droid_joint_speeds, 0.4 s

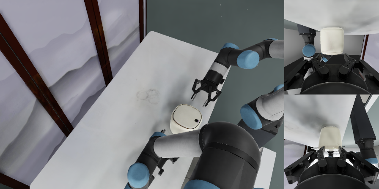R joints -215 -103 144 -96 -41 47, 334 -92 142, 11 84 -54, -99 14 0, 52. L joints -182 -61 121 -59 -174 1, 373 124 112, -14 -99 0, 99 -14 0, 85. Camera 296 522 1017, 28 -49 -83, -87 -48 -1

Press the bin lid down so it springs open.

[0.13, -0.20, -0.06, -0.07, -0.15, 0.33, 0.39, 0.00, -0.08, -0.01, 0.09, 0.00, 0.00, 0.00]
